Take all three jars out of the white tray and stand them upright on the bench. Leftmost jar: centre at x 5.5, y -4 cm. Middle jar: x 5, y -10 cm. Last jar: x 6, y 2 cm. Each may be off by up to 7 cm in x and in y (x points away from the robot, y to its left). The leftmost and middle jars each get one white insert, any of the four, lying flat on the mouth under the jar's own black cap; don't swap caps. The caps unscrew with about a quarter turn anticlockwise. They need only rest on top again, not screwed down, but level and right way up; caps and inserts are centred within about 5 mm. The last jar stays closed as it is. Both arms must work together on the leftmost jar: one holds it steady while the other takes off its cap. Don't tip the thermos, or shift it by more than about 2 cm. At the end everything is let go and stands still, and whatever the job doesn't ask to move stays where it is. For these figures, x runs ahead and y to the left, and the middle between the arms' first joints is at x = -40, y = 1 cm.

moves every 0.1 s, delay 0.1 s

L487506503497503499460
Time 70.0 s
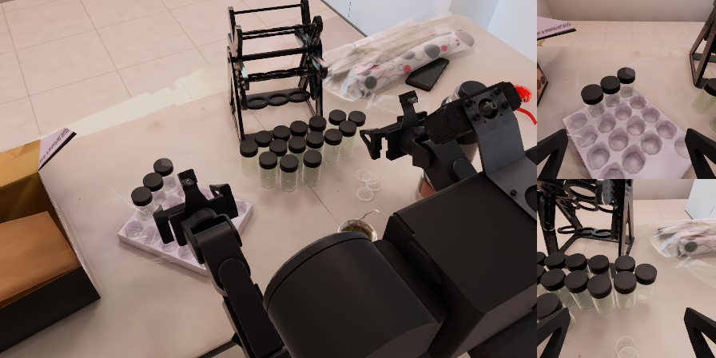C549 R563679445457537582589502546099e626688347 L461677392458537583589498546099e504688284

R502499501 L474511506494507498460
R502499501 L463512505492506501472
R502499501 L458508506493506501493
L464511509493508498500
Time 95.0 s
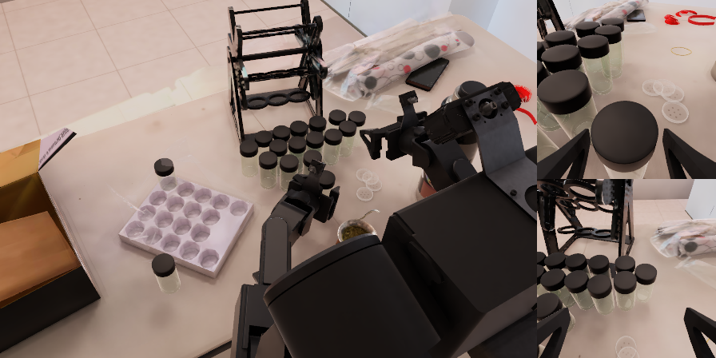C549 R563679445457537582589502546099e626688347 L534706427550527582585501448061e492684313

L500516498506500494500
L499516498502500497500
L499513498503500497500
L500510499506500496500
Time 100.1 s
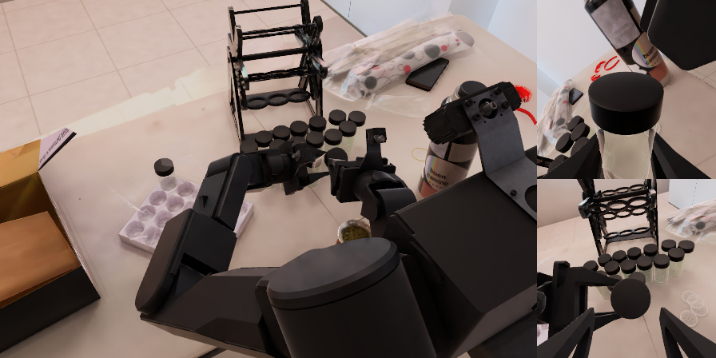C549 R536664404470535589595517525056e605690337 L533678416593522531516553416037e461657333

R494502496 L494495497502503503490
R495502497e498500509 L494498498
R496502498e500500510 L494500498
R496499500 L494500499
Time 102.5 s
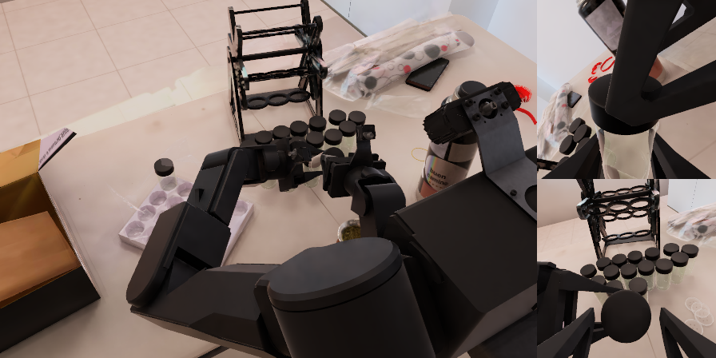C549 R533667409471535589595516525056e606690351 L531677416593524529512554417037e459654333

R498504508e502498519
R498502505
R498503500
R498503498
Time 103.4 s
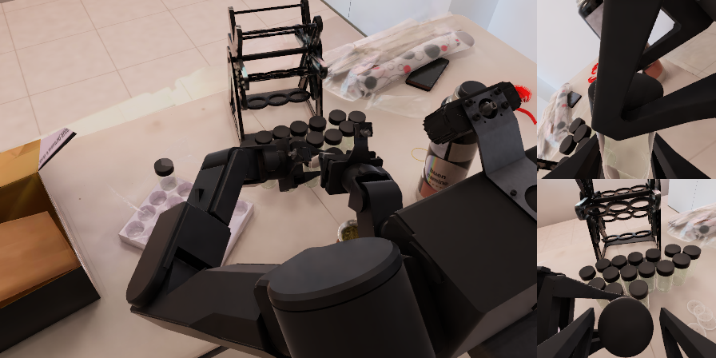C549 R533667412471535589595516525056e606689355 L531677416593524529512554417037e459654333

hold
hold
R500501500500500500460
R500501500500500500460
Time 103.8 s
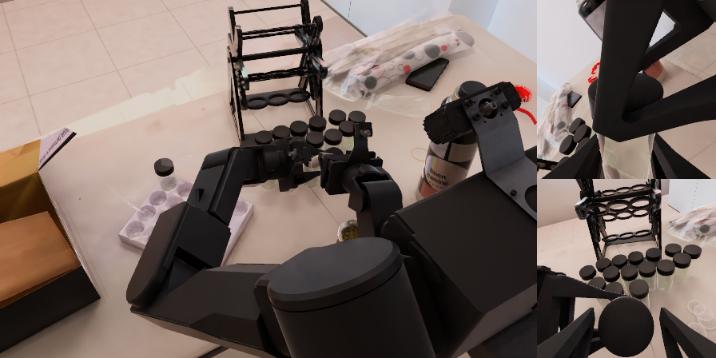C549 R533668411470535589595516525044e606689355 L531677415593524529512554417037e459654333

R500500500500500500460
R500500500500501500460
R501500500500501500460
hold
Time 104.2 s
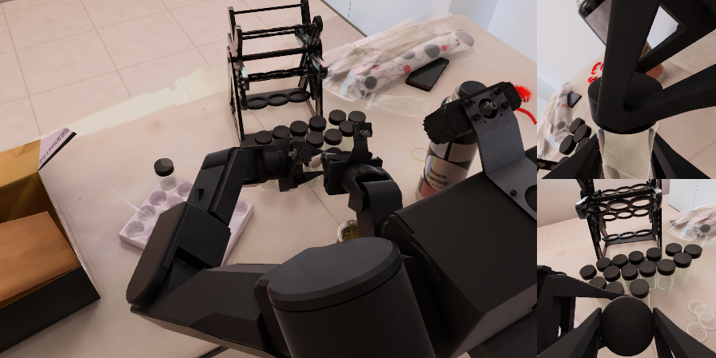C549 R533668411471535589595517525043e608689356 L531677415593524529512554417037e458654333

hold
R500500500502493496490
R499500499504486491490
R501500499506482489490 L502499500
R502497501507483490490 L502497502
R502497501507483490490 L502498502
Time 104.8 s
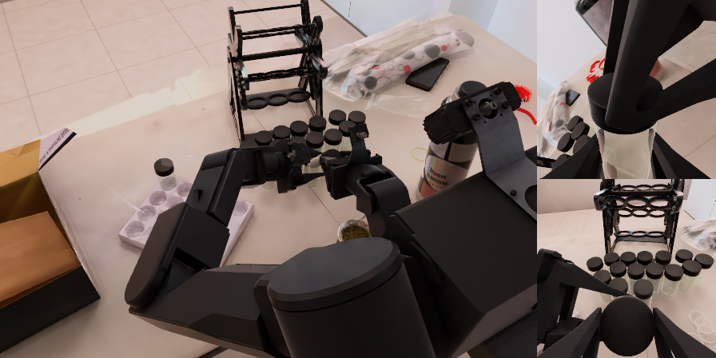C549 R531668411457534584589502545043e616687364 L530678415592525529511554417037e458654333

R502497500506483489490 L503497502
R503497500507482489490 L503497501
R503497500506483490490 L503498501
R503497499507483489490 L503498501
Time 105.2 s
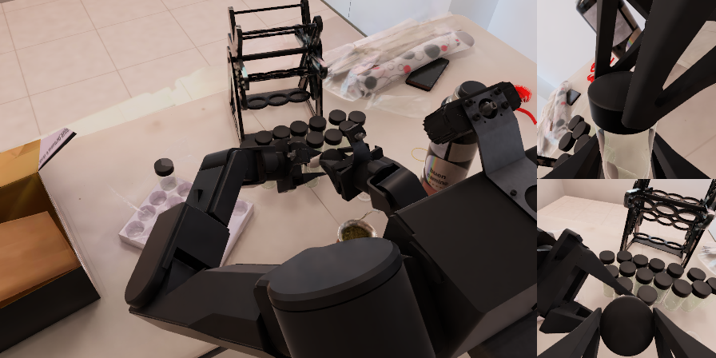C549 R531668411443535574575486565043e627681376 L531678415592525529511554417037e458654333

R502498499506483489490
R502498499507482489490
R502498498507482489490
R502499498506483489490
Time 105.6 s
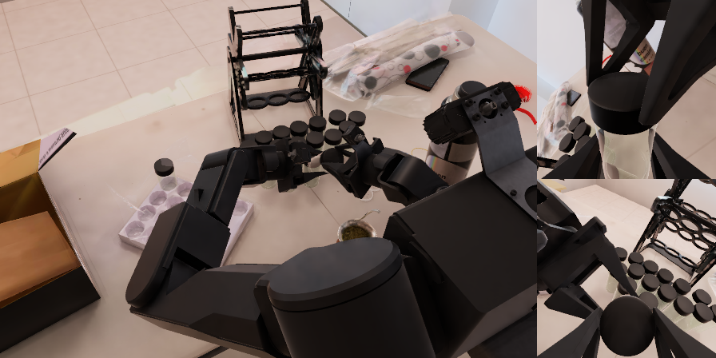C549 R531668410432539562554470579043e636672388 L531678416592525529512554417037e458654333

R502499498506483489490e518474525
R502499498506482489490
R502499498506483489490
R502499498507483489490
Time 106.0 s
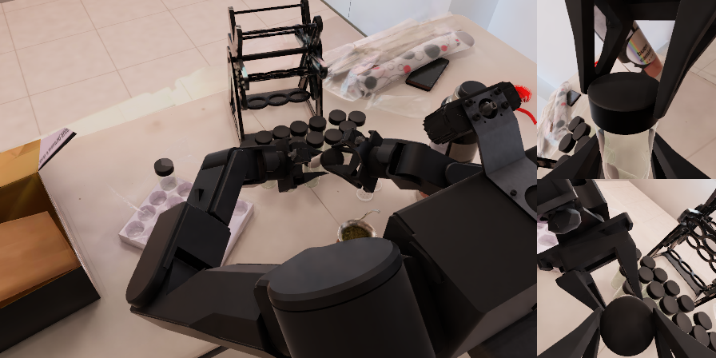C549 R531668410425545548529457586043e642662398 L531678416592524529512554417037e459654333

R502500497506482489490
R502501498506482488490
R502501499506483488490
R501502499506483489490
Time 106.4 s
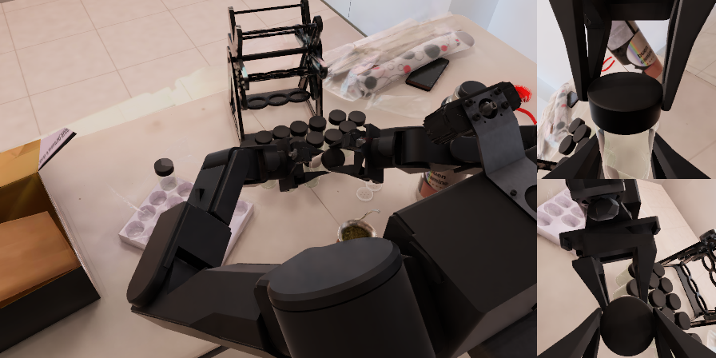C549 R531668409422554533500448585043e645650407 L531678416593524529512554417037e459654333

R501502498506483490490
R502502499506483489490
R502502499506483489490
R503499498504490493490
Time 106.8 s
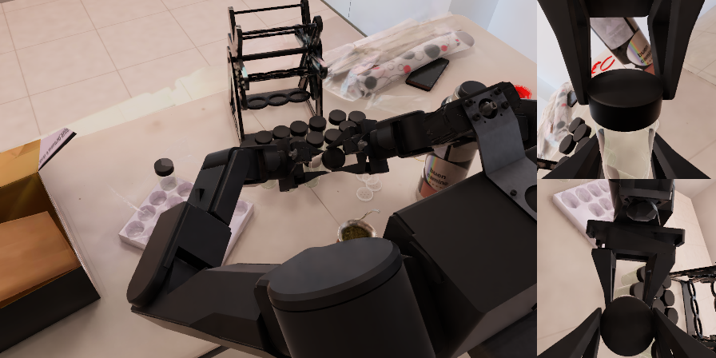C549 R531668409424562519472442577043e645642413 L531678416593524529512554417037e459654333

R504496497501498497490
R506488491e503499499 L499501498
R508480485 L499501498
R505482488 L496501500
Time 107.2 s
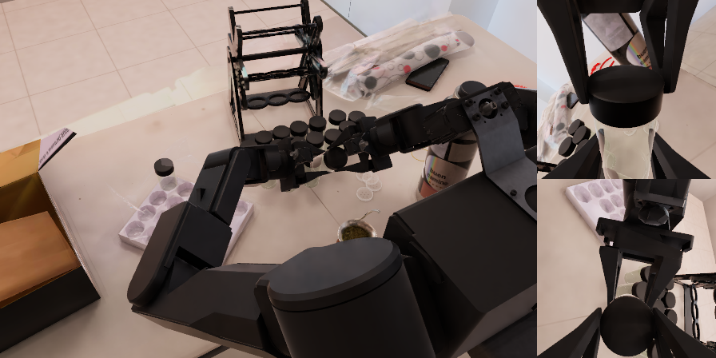C549 R533666407427565518469444577043e644639415 L532677415593524528511555417037e459654334

R502489492 L496502501
R503494498 L497502501
R503494498 L497503500
R503495498 L497502500
R502495498 L497502500
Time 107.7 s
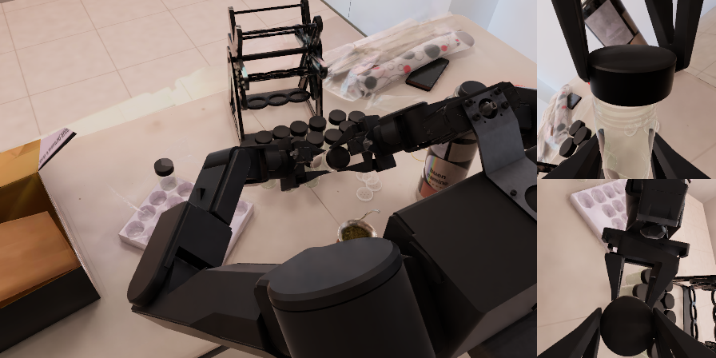C549 R533664405426565518469443576043e644639415 L532677415593524528511555417037e459654333

R501496499 L497502500
R501497499 L498502500
R501498500 L498502500
hold
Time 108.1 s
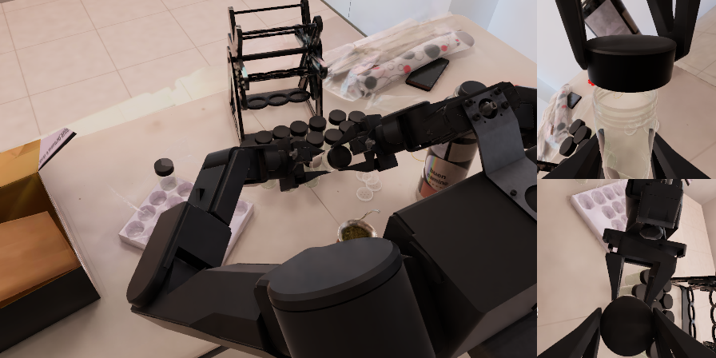C549 R533664405425564518469443576043e645638415 L532677415593524529511555417037e459654333

hold
hold
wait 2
R504505503496506500490 L502504502498495497490
R508511506491513500490 L502507505495489494490
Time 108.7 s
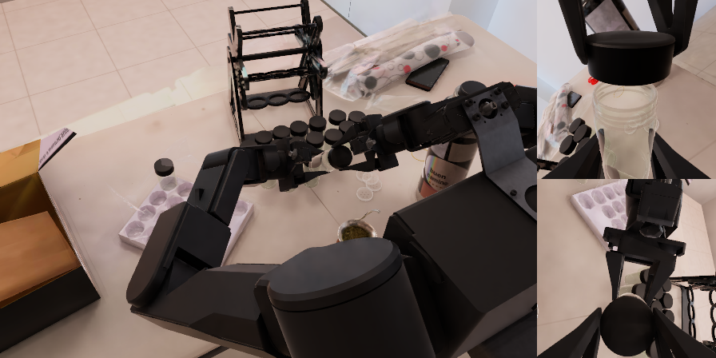C549 R533663406426564519471444578043e646639414 L531677417592524531514555417037e459656332

R512519505488515499490 L504510503493487490490
R514523501488515499490 L510517498492489489490
R513520504489516499490 L513515501493489489490
R513520503489515499490 L513509504494489490490
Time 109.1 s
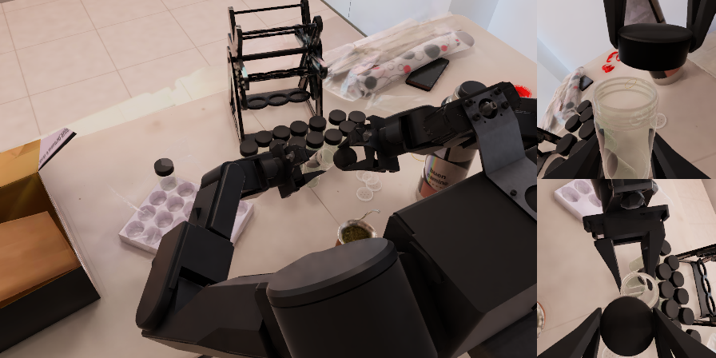C549 R538669409431568526491457590043e648643411 L529681419587518547535545418037e463662326

R512519503488514500490 L512509503493488490490
R512520503488515499490 L512510502493488489490
R512521505488516499490 L514511501494489489490
R510521503488515500490 L514510501494489489490
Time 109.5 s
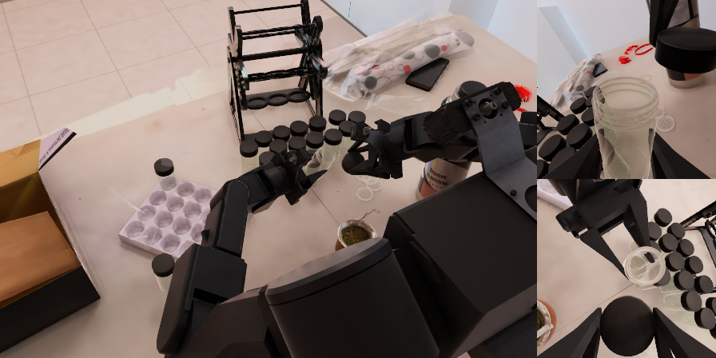C549 R543674412437571530511471595043e651647406 L529685422578514561555533423037e470670321

R510522503488515499490 L513508501494489489490
R508523503487515499490 L513508500494489489490
R506523504488516499490e496522484 L514507500494489489490
R507523504488516499490e495523483 L515506500495489489490
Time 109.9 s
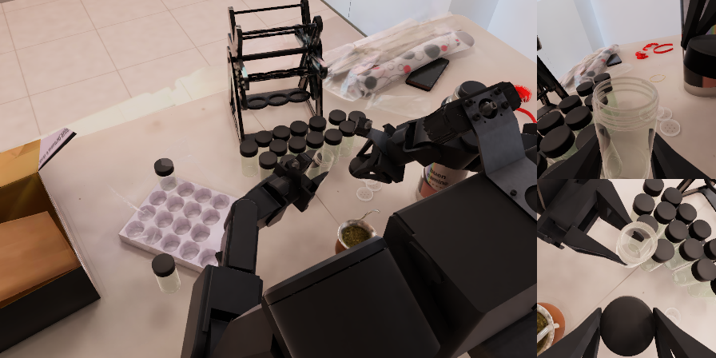C549 R547680414444577531531485594043e651652402 L529690424567512573571518432037e478677315

R505523502487516500490 L514505500495489489490
R506523503488517499490 L514505500495489489490
R505532504492511499490 L514509500497492491490
R505541503494505499490 L515512500498495493490
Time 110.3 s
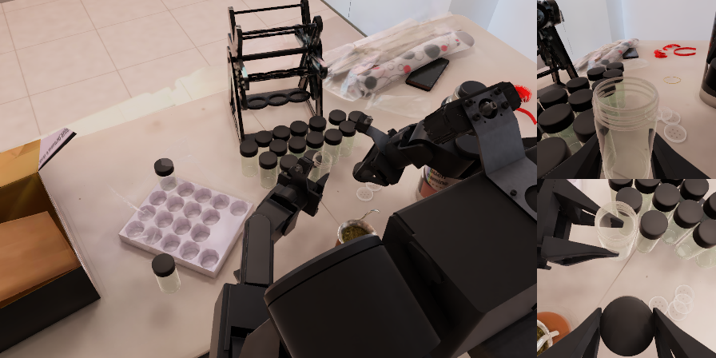C549 R548686416448579532549497587043e650658397 L531694425556510583582506444037e486682311

R510541504495504497490 L511513501498496495490
R506542504497503497490 L509519499498497496490
R502543502498502498490 L510523498498499497490
R501549500497502497490 L511525498497499497490
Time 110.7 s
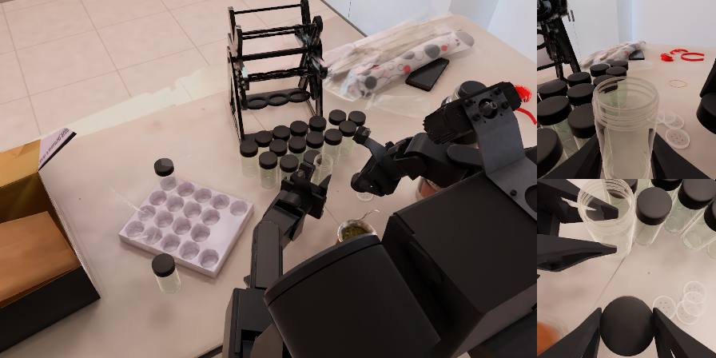C549 R550698419449580532552499586043e651660394 L531699426552508585585503448037e489683311

R501537495497501497490 L511517498498500498490
R501534494497500497490 L514514497
R500532495 L514514497
R501535494498501497490 L513515498
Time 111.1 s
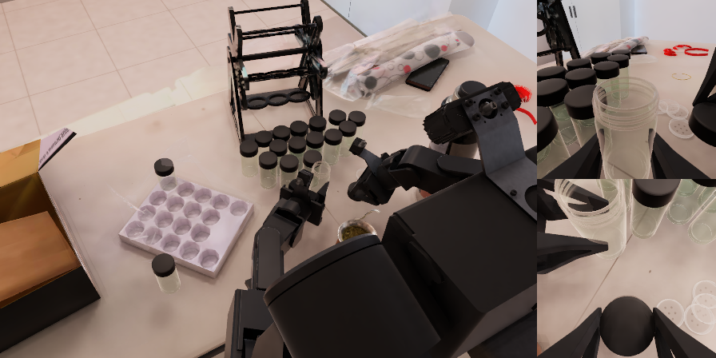C549 R549707420449580532552500585043e650663392 L531705426551509586586502449037e490683311

R501531492498501497490e494512489 L512511499
R500526492498500498490 L512508499
R500523493 L512507499
R502519498 L512506499
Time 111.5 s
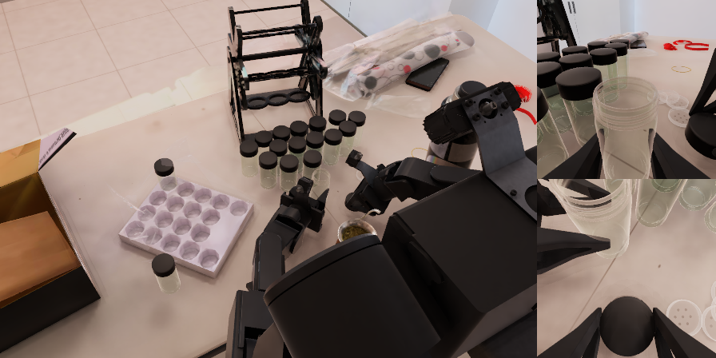C549 R549714418450581531552500586043e648665390 L531709425551510586586501449037e490684312

R502517497 L512504500
R501517495 L512503501
R500518494 L512504501
R501519493 L511504501
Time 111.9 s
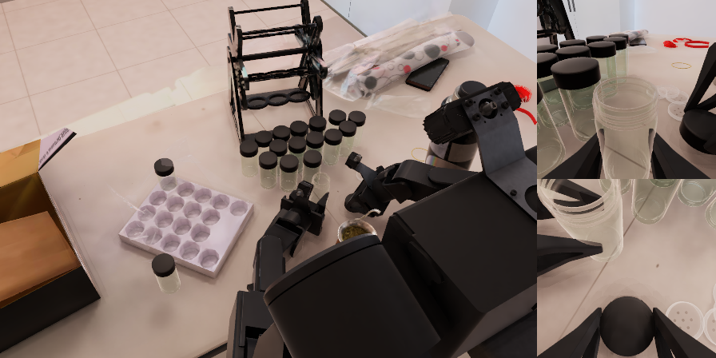C549 R549716420450581531552500585043e648665390 L531712425551510585586501449037e491684312

R501517493 L511502502
R501514494 L511500502
R501512493 L510500502
R500510493 L510500501
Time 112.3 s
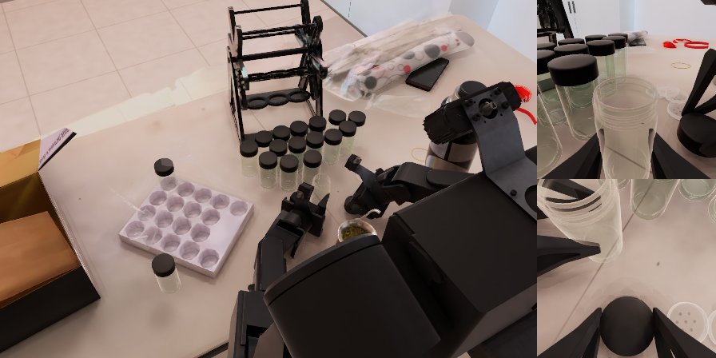C549 R549718420450581531553500585043e648666389 L531712425551509586586501449037e491684312

R501510493 L510500501
R501510493 L510500501
R501508494 L508500501
R500505497 L504500501
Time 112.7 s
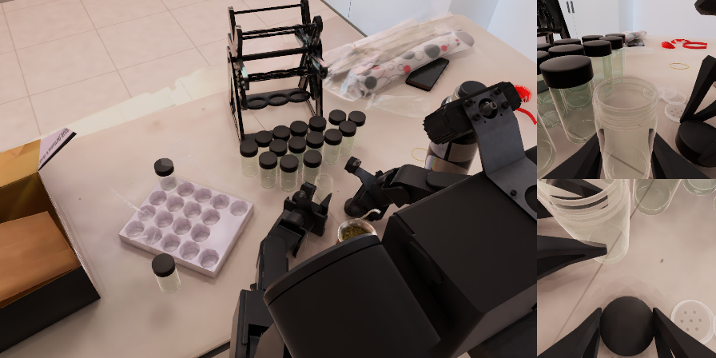C549 R549720418451582530553500585043e647666389 L534712425552509585585500448037e492684313

R500503498
hold
hold
hold
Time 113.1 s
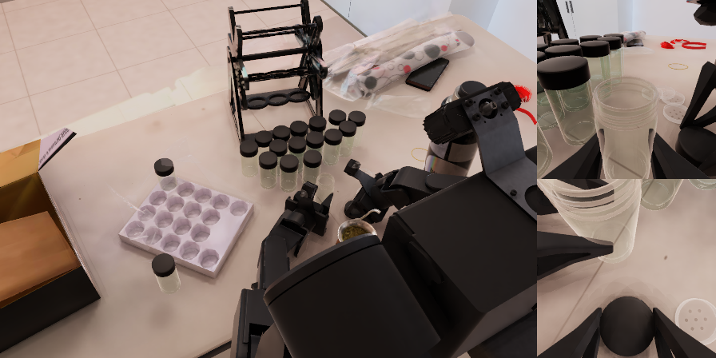C549 R549721418451582530553500585043e647667388 L534712425552509585585500448037e492684313

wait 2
R500500500500500500517 L500500500500500500530
R500500500500500500517 L500500500500500500530
R500500500500500500516 L500500500500500500527
L500498500500500499508
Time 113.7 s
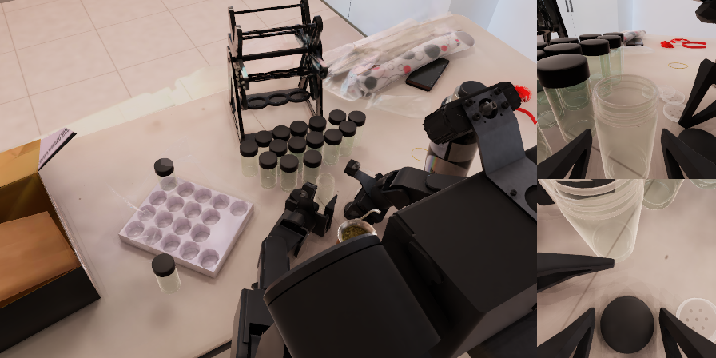C549 R549721418451582530553500585058e647667388 L534713425552509585585500448065e492684313

L500498500
L500498500
L500498500
L500498500
hold
R500494500 L497494495
R500489500 L494488491
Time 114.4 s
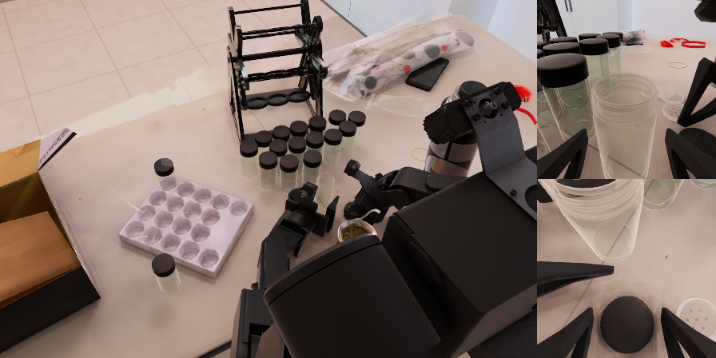C549 R549721418451582530553500585058e647667388 L534713425552510585585499447065e492684312

R499483502 L487480482499499502500
R499476504501500502500 L480482471496499503500
R499477506 L482488470497500503500
R501477510502502502500 L481489471496499504500
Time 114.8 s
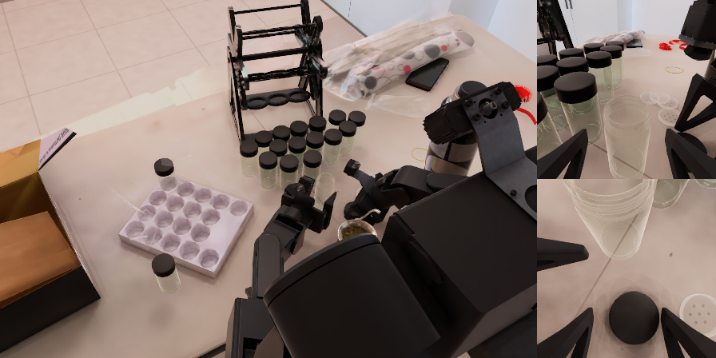C549 R549718416452583528552501585058e647667389 L530705419552514584585500448065e489684305

R503477514502504501500 L480486470493499504500
R502474514502504502500 L477485464493499505500
R500477513503502502500 L482492473496499504500
R502481515503504502500 L482495474500496502500
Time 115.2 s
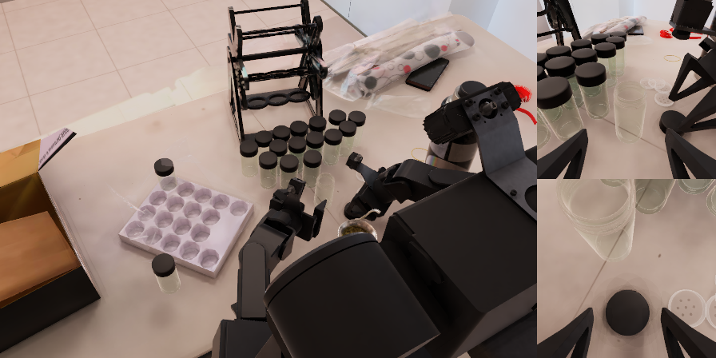C549 R550714418454583530556501583058e648666389 L523699410550524583586500449065e485683294

R504485517502507502500 L480499469500493500500
R504484518502509502500 L474503460498492500500
R502486513502506502500 L480505469498495501500
R500487511502505502500 L480501475499495501500
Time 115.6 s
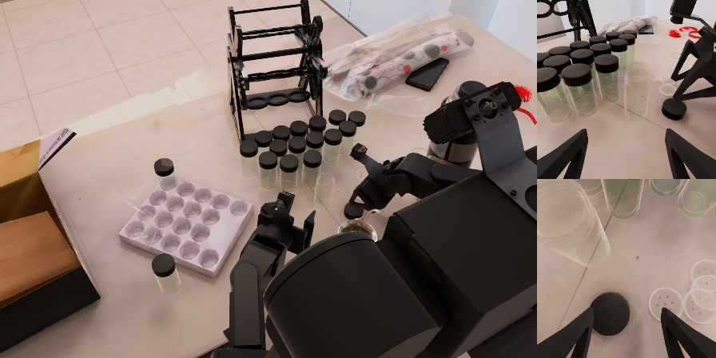C549 R553712423458583535564500577058e648666389 L516699400542524587590500457065e485682282

R501487512501507502500 L476499473500493501500
R501486515502508503500 L471503464499492501500
R499487512502505503500 L480507471497495501500
R500489511501505502500 L479503475498495500500
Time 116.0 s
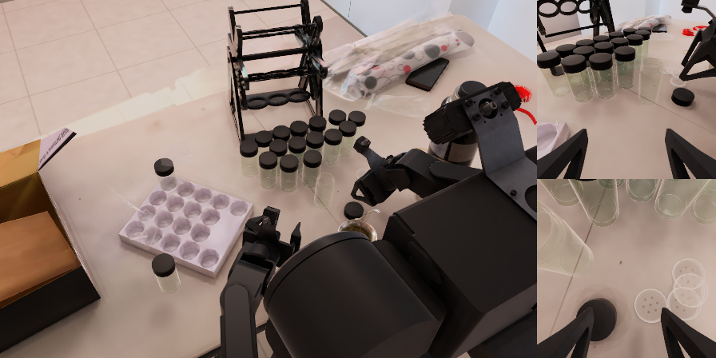C549 R554711426460583540570499571058e647667388 L507699392534525591594500465065e484680272

R502490513501507502500 L474499475500493500500
R503489516502509502500 L468504466499491502500
R502490513501506502500 L479507473498494501500
R501491512501506502500 L480503476498495501500
